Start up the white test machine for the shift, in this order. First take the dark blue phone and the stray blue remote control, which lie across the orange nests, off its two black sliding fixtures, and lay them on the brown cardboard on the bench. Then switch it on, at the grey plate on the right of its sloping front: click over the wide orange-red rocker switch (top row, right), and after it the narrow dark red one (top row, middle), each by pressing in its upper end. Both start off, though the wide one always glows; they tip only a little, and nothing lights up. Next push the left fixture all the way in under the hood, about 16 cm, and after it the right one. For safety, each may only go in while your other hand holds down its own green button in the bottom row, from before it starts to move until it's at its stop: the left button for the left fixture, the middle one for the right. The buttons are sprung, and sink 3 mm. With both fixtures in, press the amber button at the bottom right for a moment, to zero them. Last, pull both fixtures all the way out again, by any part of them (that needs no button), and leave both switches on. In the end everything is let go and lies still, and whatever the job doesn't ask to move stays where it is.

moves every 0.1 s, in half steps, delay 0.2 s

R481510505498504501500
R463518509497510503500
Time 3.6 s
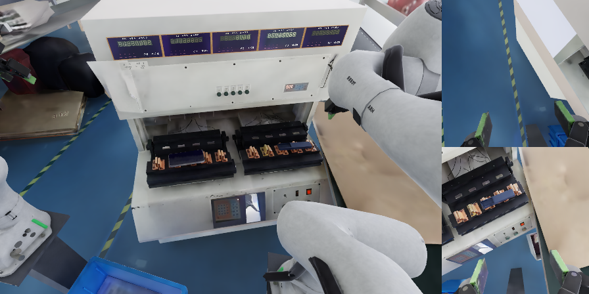C544 R592601380509589544598499482087e550554237 L328597429509587548599499483088e322555278

R444528515495514504500
R440530518497514503500
R439532519497514503500
R439530519496516506500
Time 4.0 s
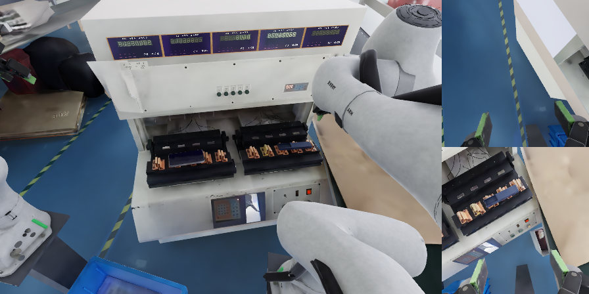C544 R584605382510591541597501474087e549553238 L328597429509587548599499483088e322555278

R439530519496516506500
R437528519495516504500
R438530517495516504500
R438530517495514504500
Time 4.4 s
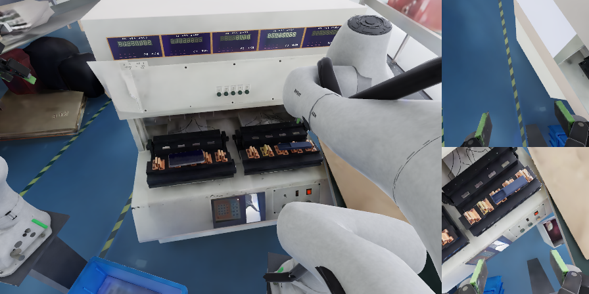C544 R571612385511592537593503463087e548550242 L328597429509587548599499483088e322555278

R439530519498514505500
R437530519498516505500
R439530519495516504500
R439530519495514504500
